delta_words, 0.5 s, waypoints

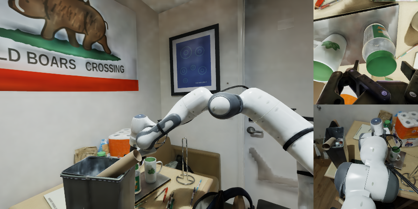R -155 427 919, -18 95 26, -81 0 -59, 88. Camera 602, 0 5 100, 100 3 0

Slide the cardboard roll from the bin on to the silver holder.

R right 43 up 108 near 71 tipaway 2 ccw 7 tipleft 2
